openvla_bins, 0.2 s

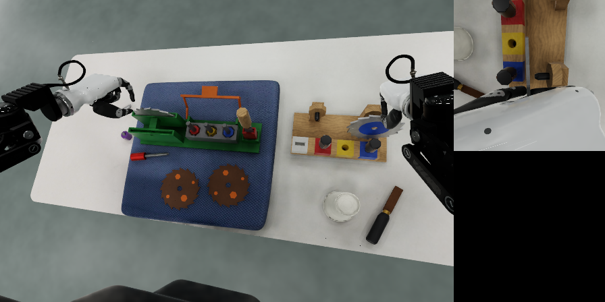R 343 -73 582, 2 36 93, 17 -92 36, 3, tips -36 134 216, -32 154 203, -40 120 159, -60 125 150, -80 130 142. L -241 -116 677, 66 25 70, 13 -97 22, 21, tips 36 126 222, 32 165 207, 41 123 159, 61 128 151, 82 135 145. Camera 745, -20 -25 -95

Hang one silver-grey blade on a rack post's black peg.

129 125 129 132 130 130 0 128 128 128 128 128 128 128 128 128 128 128 128 128 128 128 128 128 128 128 128 128 71 128 128 128 128 128 128 128 128 128 128 128 128 128 128 128
